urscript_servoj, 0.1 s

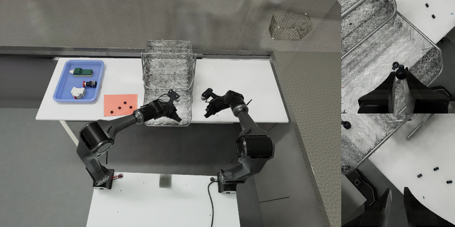R joints 3 90 -60 23 48 -58, 339 -217 125, 29 29 -91, 74 -68 2, 17. L joints -48 102 -72 12 31 -16, 318 -30 135, 46 -33 -82, -65 -76 -6, 14. Camera -161 -27 978, 48 1 -88, 3 -100 0
servoj([0.0532, 1.5670, -1.0448, 0.4064, 0.8440, -1.0178]) # right
rq_move(212) # right
servoj([-0.8465, 1.7722, -1.2564, 0.2136, 0.5472, -0.2791]) # left
rq_move(219) # left

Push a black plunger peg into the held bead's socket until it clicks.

servoj([-0.0041, 1.7837, -1.2437, 0.1473, 0.9773, -1.1120]) # right
rq_move(213) # right
servoj([-0.8140, 1.9726, -1.5513, 0.0636, 0.9964, -0.0327]) # left
rq_move(255) # left
